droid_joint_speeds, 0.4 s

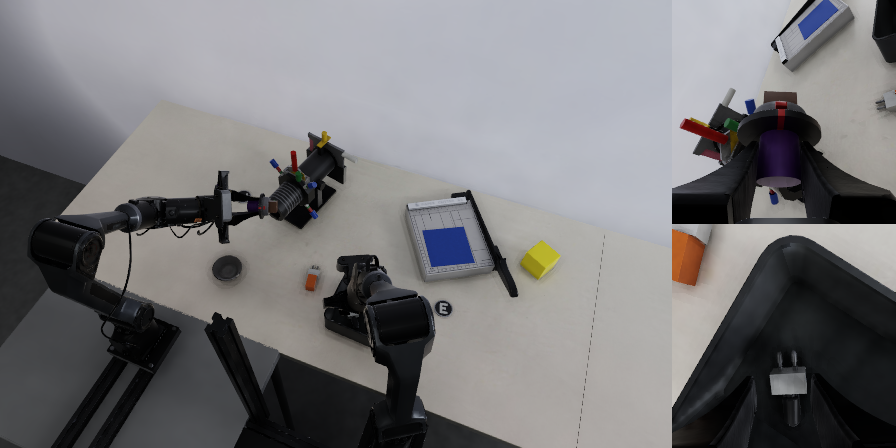R joints 35 98 -42 17 27 -12, 241 -122 43, 11 22 -97, 50 -85 -14, 39. L joints 6 79 -29 78 -46 3, 326 161 206, 64 -65 -40, -67 -22 -71, 28. Camera -275 -278 1154, 54 21 -82, 36 -93 0

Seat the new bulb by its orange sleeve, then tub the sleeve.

[0.36, 0.03, -0.76, -0.47, 0.72, 1.04, 0.60, -0.01, 0.00, 0.00, -0.03, 0.01, 0.03, 1.00]
